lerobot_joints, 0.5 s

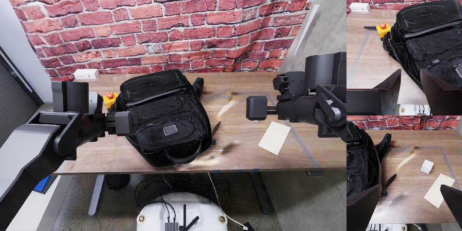R joints 0 70 75 -44 1 0, 355 -251 293, 77 -1 -64, 0 -100 1, 86. L joints -5 64 63 -39 -4 -5, 332 232 258, 77 0 -64, 3 -100 3, 28. Camera 0 30 625, 70 1 -72, 0 -100 -1
{"right_j1.pos": 0.1, "right_j2.pos": 70.1, "right_j3.pos": 74.6, "right_j4.pos": -44.0, "right_j5.pos": 0.6, "right_j6.pos": -0.4, "right_grip.pos": 100, "left_j1.pos": -5.2, "left_j2.pos": 63.5, "left_j3.pos": 62.6, "left_j4.pos": -38.8, "left_j5.pos": -3.9, "left_j6.pos": -5.5, "left_grip.pos": 33}

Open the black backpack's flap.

{"right_j1.pos": 0.1, "right_j2.pos": 70.1, "right_j3.pos": 74.6, "right_j4.pos": -44.0, "right_j5.pos": 0.6, "right_j6.pos": -0.4, "right_grip.pos": 100, "left_j1.pos": -34.8, "left_j2.pos": 52.4, "left_j3.pos": 31.6, "left_j4.pos": -15.6, "left_j5.pos": -20.6, "left_j6.pos": -28.7, "left_grip.pos": 0}
